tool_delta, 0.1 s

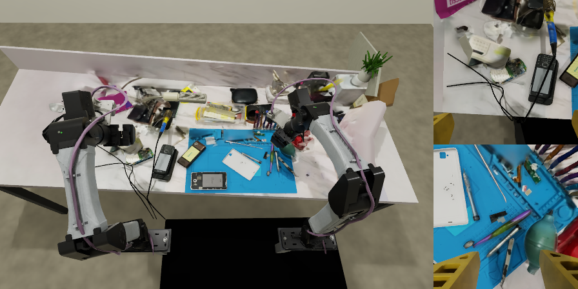R 251 796 462, -22 95 22, 66 -2 75, 49. L -315 652 382, -3 86 50, 100 1 3, 94. Camera 962, 1 88 47, 100 -1 0

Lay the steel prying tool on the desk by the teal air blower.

R528490524507502481492
